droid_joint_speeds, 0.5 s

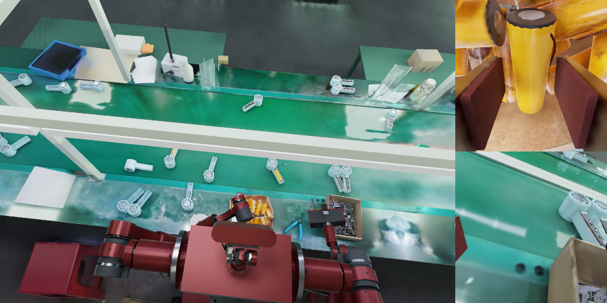R joints 71 -67 -82 -118 15 31 -10, 388 -435 105, 93 -2 -36, 11 -94 33, 92. L joints -90 -121 159 -98 12 124 33, 268 -11 59, 0 -6 -100, -99 14 -1, 32. Camera -80 43 1406, 47 3 -88, 10 -99 2

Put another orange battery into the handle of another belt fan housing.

[0.00, 0.00, 0.00, 0.00, 0.00, 0.00, 0.00, 0.00, 0.09, -0.07, -0.07, 0.03, 0.17, -0.02, 0.16, 0.88]
